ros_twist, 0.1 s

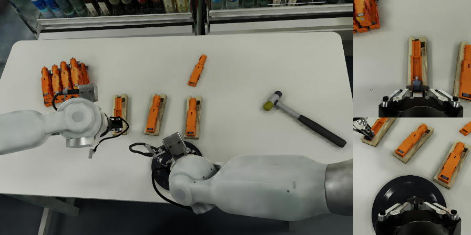R 425 -77 21, 43 25 -87, 50 -87 0, 5. L 516 116 28, 34 5 -94, 14 -99 0, 18. Camera 154 -205 872, 42 15 -90, 6 -99 -13

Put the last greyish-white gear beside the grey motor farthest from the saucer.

right_twist: {linear: {x: 0.005, y: -0.001, z: 0.007}, angular: {x: 0.00, y: 0.00, z: 0.00}}
right_gripper: {position: 0.000}
left_twist: {linear: {x: 0.000, y: 0.000, z: 0.000}, angular: {x: 0.00, y: 0.00, z: 0.00}}
left_gripper: {position: 0.006}
